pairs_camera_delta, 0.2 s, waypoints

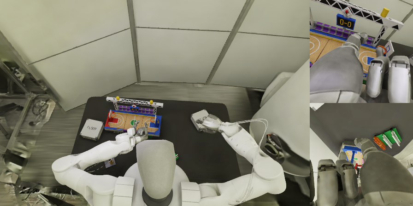R 304 150 1218, -25 20 95, 53 85 -4, 34, tips -51 -69 198, -47 -110 198, -28 -73 99, -8 -77 94, 10 -84 84. L -85 131 1231, 21 -85 47, 87 38 30, 33, tips -52 71 195, -49 113 193, -28 77 99, -7 79 94, 11 85 83. Camera 1320, 2 -54 -84

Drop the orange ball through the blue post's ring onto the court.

R: position x=+0 y=+0 z=+0 rotation rx=+0.1 ry=+0.0 rz=+0.0 grip=+2 thumb thumb_x=+0 thumb_y=+0 thumb_z=+0 index index_x=+0 index_y=+0 index_z=+0 ring ring_x=+0 ring_y=+0 ring_z=+0 | L: position x=-57 y=+1 z=-2 rotation rx=+9.5 ry=-10.8 rz=+11.3 grip=+2 thumb thumb_x=+0 thumb_y=+0 thumb_z=+0 index index_x=+0 index_y=+0 index_z=+0 middle middle_x=+0 middle_y=+0 middle_z=+0 ring ring_x=+0 ring_y=+0 ring_z=+0
